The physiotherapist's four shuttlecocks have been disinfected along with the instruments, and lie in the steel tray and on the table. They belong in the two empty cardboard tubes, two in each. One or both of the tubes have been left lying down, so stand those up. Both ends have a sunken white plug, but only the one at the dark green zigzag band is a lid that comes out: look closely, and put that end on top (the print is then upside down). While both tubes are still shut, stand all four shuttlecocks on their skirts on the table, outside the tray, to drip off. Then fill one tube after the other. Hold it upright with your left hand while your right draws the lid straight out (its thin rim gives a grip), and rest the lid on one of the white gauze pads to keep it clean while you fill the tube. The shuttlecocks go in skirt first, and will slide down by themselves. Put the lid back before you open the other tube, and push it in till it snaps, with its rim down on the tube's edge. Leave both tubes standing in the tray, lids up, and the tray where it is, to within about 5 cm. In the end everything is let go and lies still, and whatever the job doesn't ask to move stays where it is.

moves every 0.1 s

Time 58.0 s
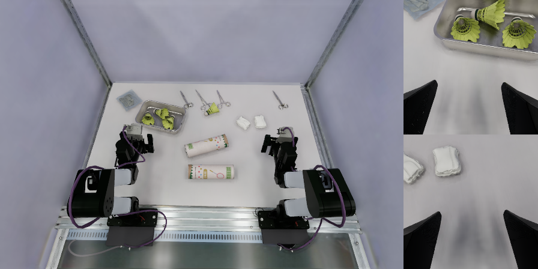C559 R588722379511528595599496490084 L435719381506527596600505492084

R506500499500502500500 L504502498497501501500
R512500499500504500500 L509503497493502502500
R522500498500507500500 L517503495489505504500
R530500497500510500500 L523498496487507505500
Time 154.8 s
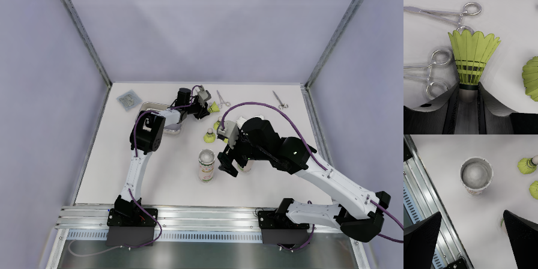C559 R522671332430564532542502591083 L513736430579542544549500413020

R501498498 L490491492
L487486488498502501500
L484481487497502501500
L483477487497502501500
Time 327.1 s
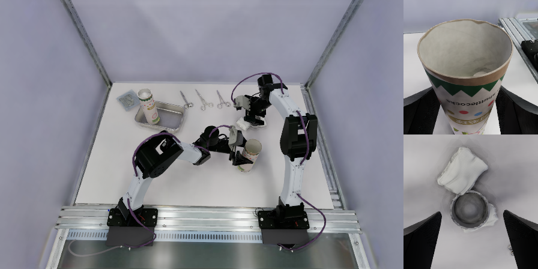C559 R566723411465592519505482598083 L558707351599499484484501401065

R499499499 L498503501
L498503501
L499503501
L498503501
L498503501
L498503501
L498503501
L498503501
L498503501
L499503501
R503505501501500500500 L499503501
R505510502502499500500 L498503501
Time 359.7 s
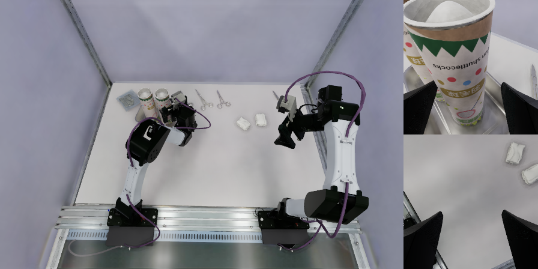C559 R573671357436569534545497589079 L461709419436500577577507563083

L500487500
L499488500
L499488500
L499489500
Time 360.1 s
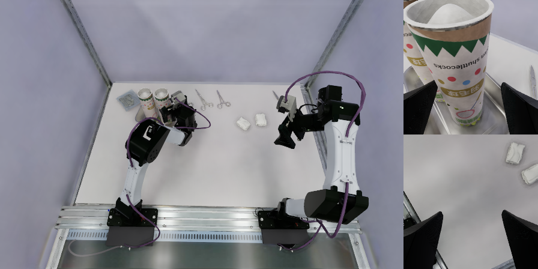C559 R573671357436569534545497589079 L461708419436500577577506563083

L500491500
L500495500
hold
hold
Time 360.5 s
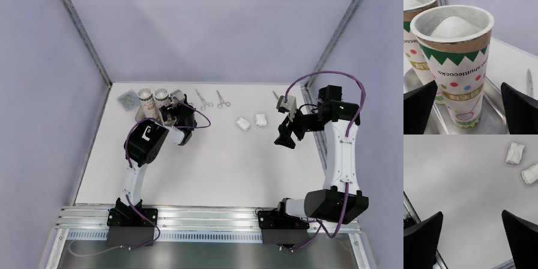C559 R573671357436569534545497589079 L461706419436499577577504564083

hold
L501501496
L503501491
L503500487
L504500483499498501500
L507500477499497501500
L509499474498496501500
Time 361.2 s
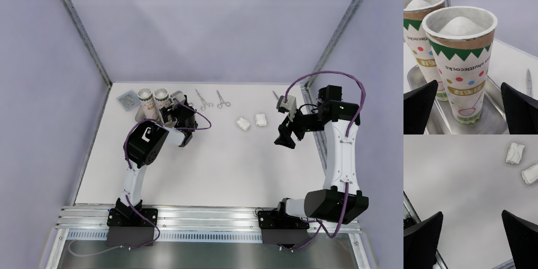C559 R573671357436569534545497589079 L462705416435499576576502565083

L512498468497496502500
L513496465497496502500
L510497471497496503500
L511498475497498503500
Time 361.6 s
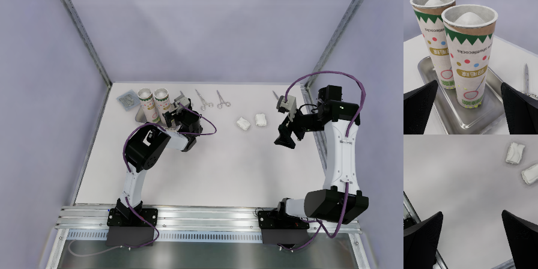C559 R573671357436569534545497589079 L467702409434499575575501566083

L509500479497498503500
L509501479497499503500
L510500480497500503500
L508501484497500503500
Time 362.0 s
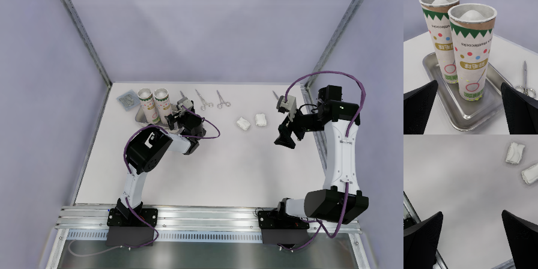C559 R573671357436569534545497589079 L469701405433498575574502567083

L506502487497501502500
L506503489497501502500
L507504489497502502500
L509505489497502503500
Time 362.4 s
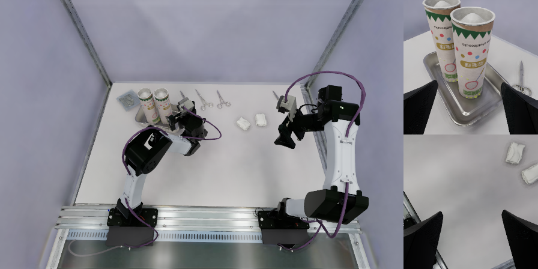C559 R573671357436569534545497589079 L471699403434498575575500566083

L510508490496503504500
L508508491496502504500
L505509492496501504500
L502509493496501504500
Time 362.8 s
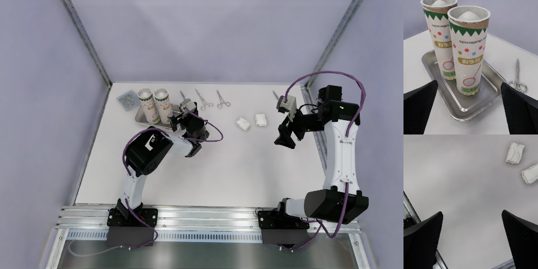C559 R573671357436569534545497589079 L473698402435498576576499565083

L501509494496501504500
L501510494496501504500
L501509495496501504500
L502508495497501503500
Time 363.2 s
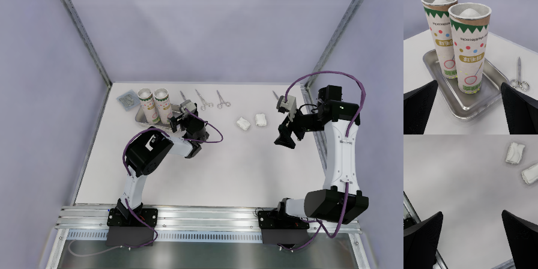C559 R573671357436569534545497589079 L473699401436498576576501564083

L501506497497500503500
L500504498
L500503500
L500503500
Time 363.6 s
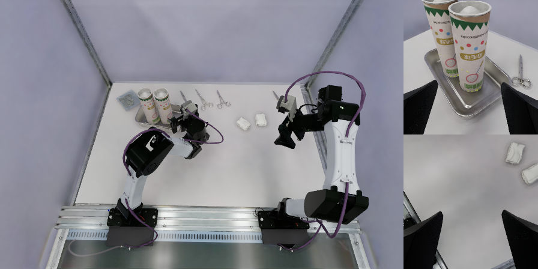C559 R573671357436569534545497589079 L474700400436498577577503564083

L500503501
L500503501
L500503501
L500502501
L500502501
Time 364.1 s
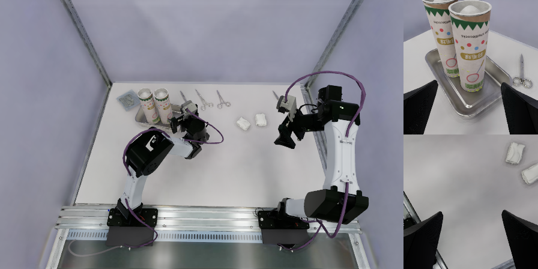C559 R573671357436569534545497589079 L474700400436499577576504564083

L500502501
hold
hold
hold
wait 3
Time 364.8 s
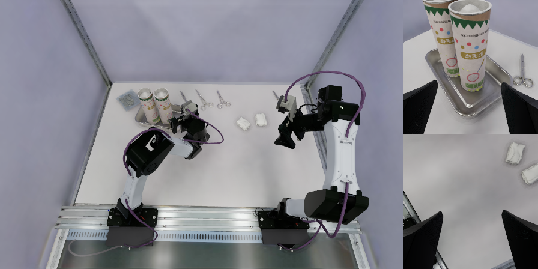C559 R573671357436569534545497589079 L474701400436499577576505564083

hold
hold
hold
hold
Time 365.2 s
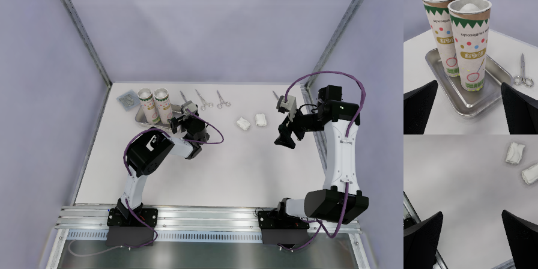C559 R573671357436569534545497589079 L474701400436499577576505564083

hold
hold
hold
hold
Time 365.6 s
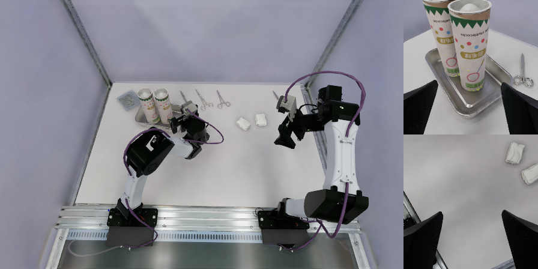C559 R573671357436569534545497589079 L474701400436499577576505564083

hold
hold
hold
hold
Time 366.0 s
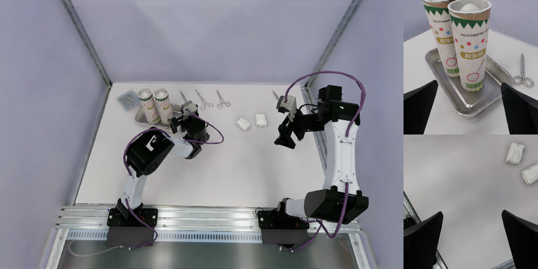C559 R573671357436569534545497589079 L474701400436499577576505564083

done
